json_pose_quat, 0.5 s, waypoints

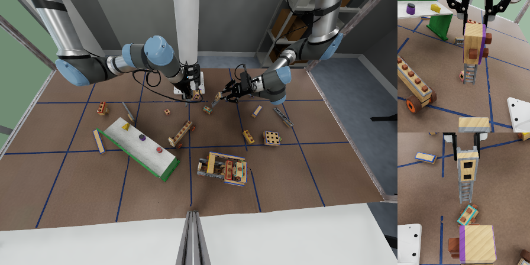R 383 6 293, -26 32 -91, 96 -2 -28, 31. L 369 193 256, -16 -79 -59, -94 -6 33, 31. Camera 857 1 809, -41 7 -91, 6 100 5
{"right": {"position": [0.383, 0.006, 0.293], "rotation": [0.211, -0.713, -0.668, -0.013], "gripper": 0.031}, "left": {"position": [0.369, 0.193, 0.256], "rotation": [0.401, 0.699, -0.555, 0.205], "gripper": 0.031}}

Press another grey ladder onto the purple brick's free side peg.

{"right": {"position": [0.384, 0.006, 0.293], "rotation": [0.211, -0.713, -0.669, -0.013], "gripper": 0.000}, "left": {"position": [0.373, 0.155, 0.262], "rotation": [0.416, 0.677, -0.565, 0.223], "gripper": 0.000}}
